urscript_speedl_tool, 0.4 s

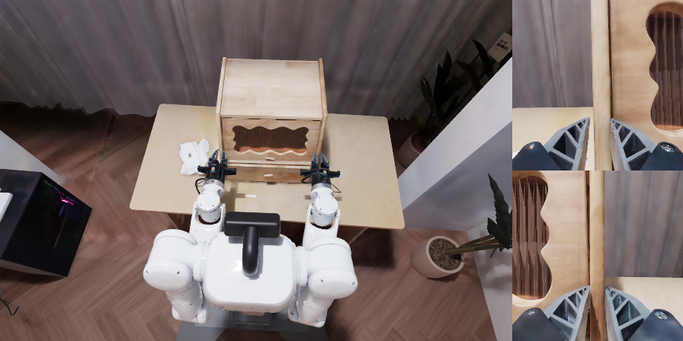R 244 1008 599, 2 17 99, 100 1 -2, 13. L -141 1008 615, 9 16 98, 100 1 -9, 16. Camera 1224, 0 88 47, 100 0 0

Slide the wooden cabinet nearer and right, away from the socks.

speedl(in_tool([-0.016, 0.042, -0.079, -0.02, 0.00, 0.00]), a=5) # right
rq_move(255) # right
speedl(in_tool([-0.012, 0.048, -0.069, -0.03, 0.00, 0.01]), a=5) # left
rq_move(255) # left
